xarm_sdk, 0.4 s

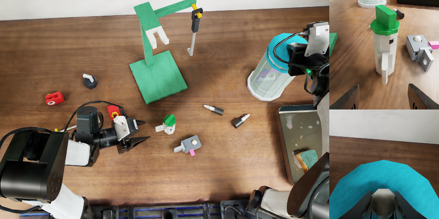R 423 -366 236, 86 10 -50, 12 -99 0, 22. L 253 69 65, 25 -91 -34, -96 -27 1, 50. Camera -1 5 890, 36 0 -93, -4 -100 -1
right.set_servo_cartesian([423.5, -366.2, 236.4, 179.6, -59.7, 7.4])
right.set_gripper_position(196)
left.set_servo_cartesian([252.6, 69.4, 65.3, 178.8, -70.1, -73.2])
left.set_gripper_position(446)

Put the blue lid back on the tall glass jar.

right.set_servo_cartesian([422.6, -366.0, 227.2, 180.1, -59.6, 7.1])
right.set_gripper_position(0)
left.set_servo_cartesian([252.5, 69.4, 65.1, 178.5, -70.1, -73.0])
left.set_gripper_position(452)
